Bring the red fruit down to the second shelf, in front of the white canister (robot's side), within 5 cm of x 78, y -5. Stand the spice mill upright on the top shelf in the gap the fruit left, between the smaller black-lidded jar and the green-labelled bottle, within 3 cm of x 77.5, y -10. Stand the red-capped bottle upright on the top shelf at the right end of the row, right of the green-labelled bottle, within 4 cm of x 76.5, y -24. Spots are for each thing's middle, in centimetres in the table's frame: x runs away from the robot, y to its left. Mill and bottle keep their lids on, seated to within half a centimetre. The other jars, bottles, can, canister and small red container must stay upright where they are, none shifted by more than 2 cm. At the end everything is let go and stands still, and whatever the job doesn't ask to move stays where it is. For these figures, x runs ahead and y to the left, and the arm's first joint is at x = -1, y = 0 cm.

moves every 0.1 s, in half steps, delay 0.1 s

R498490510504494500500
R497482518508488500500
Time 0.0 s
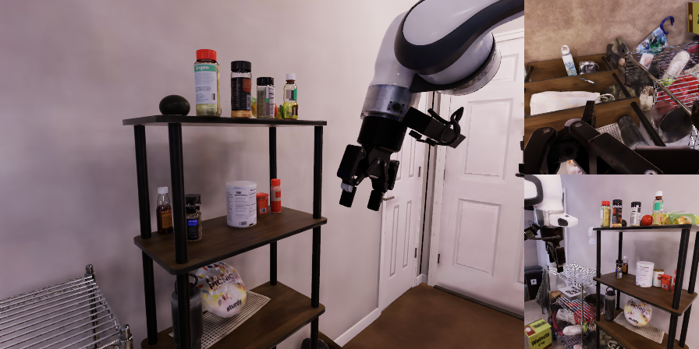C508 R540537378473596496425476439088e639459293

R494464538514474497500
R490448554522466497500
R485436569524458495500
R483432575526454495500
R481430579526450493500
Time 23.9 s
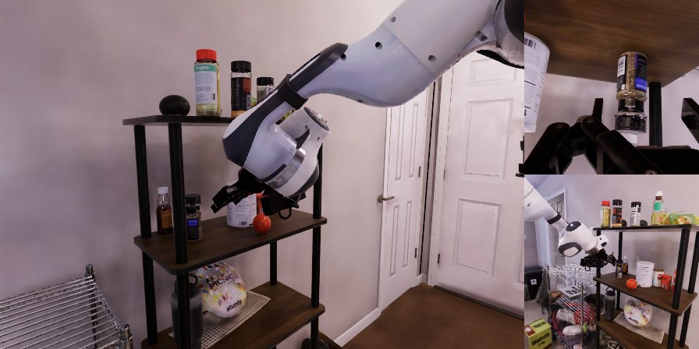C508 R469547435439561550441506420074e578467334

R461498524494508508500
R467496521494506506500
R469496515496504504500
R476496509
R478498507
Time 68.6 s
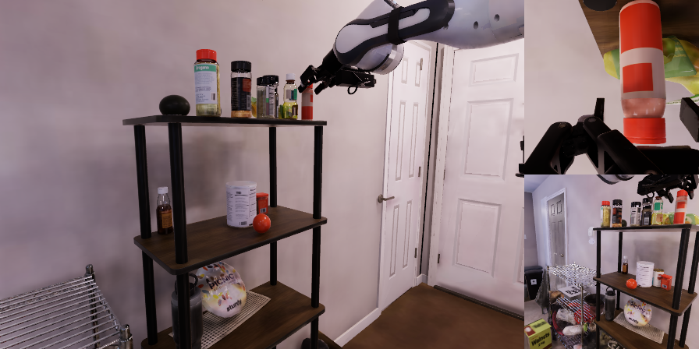C508 R535464503451549572418501443072e616465355

R498514490
R498514492
R500514492
R500514492
R500512492
R500512492
R500512492
R500512492
R500512492
R498512492
R498508494
R498504496
hold
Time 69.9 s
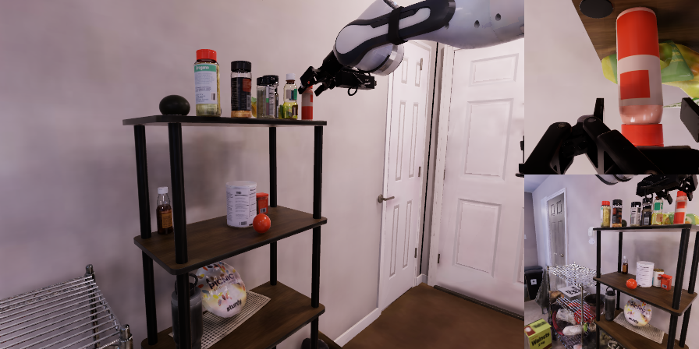C508 R535466502450550571418500443072e616464354

hold
hold
R508496488
R515490477
R530480459
R544474440
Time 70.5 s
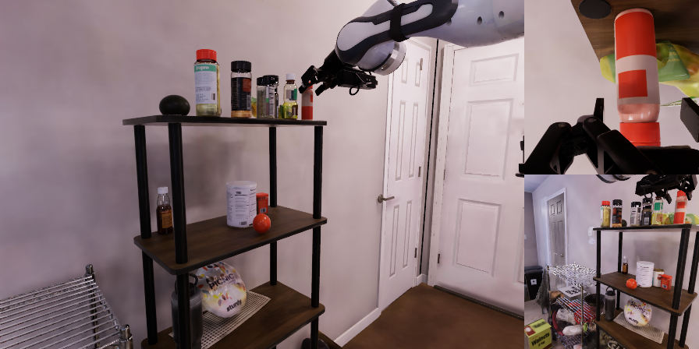C508 R536465499448549570419499441072e616462350

R551470428
R555474424500504494500
R551482428500504492500
R536494445498504490500
R530494451498504490500
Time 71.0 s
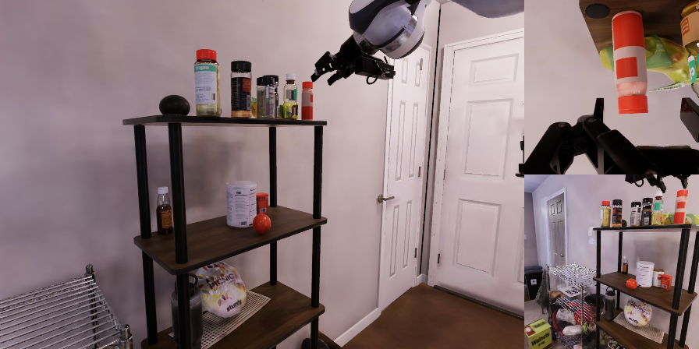C508 R544458488447547570419497441072e610457334

R526492457498502492500
R528488461498502494500
R525486465e456502456
R517486467
R509488474
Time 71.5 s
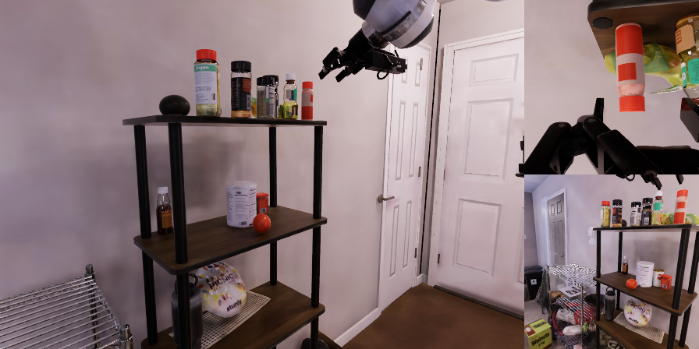C508 R549457483450549571418499443072e601456325

R509488478
R509488478
R509488478
R509486478
R501488480
